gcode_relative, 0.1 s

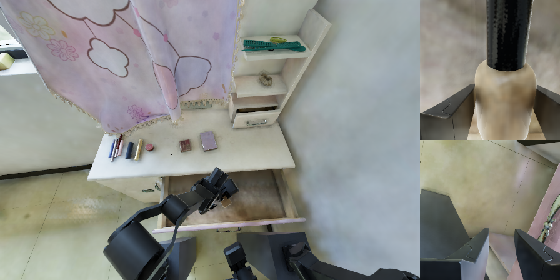R -4 -40 -53, 37 13 -92, 86 32 40, 21. L 223 -15 -66, 10 -40 -91, 38 -83 40, 40. Camera 95 50 640, 53 -3 -85, -7 -100 0

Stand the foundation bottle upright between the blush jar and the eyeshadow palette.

T1 G91 G1 X0.0 Y0.0 Z0.0 A0.0 B0.0 C0.0 S21.5
T2 G91 G1 X0.4 Y8.1 Z25.3 A-0.9 B-8.1 C-3.2 S0.0
